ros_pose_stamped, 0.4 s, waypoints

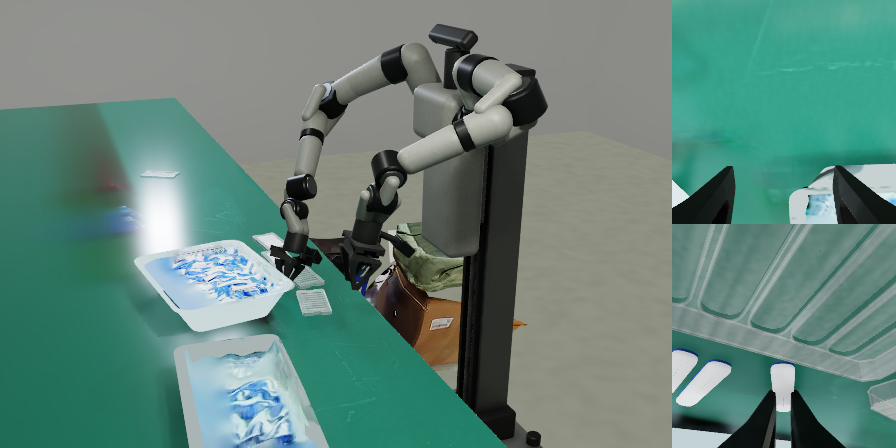R 416 -40 13, 37 27 -89, -59 81 0, 7. L 357 294 160, 26 -1 -97, 7 100 1, 47. Camera 885 1717 839, -31 -89 -34, -95 33 0
right_pose: {position: {x: 0.4159, y: -0.0401, z: 0.0132}, orientation: {x: -0.301, y: 0.924, z: 0.074, w: 0.222}}
right_gripper: {position: 0.0067}
left_pose: {position: {x: 0.3568, y: 0.2939, z: 0.1604}, orientation: {x: 0.036, y: 0.991, z: 0.002, w: 0.130}}
left_gripper: {position: 0.0470}

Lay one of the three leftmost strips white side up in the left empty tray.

right_pose: {position: {x: 0.4068, y: -0.0209, z: 0.0415}, orientation: {x: -0.285, y: 0.930, z: 0.073, w: 0.221}}
right_gripper: {position: 0.0022}
left_pose: {position: {x: 0.3563, y: 0.2966, z: 0.1608}, orientation: {x: 0.033, y: 0.991, z: 0.003, w: 0.130}}
left_gripper: {position: 0.0478}
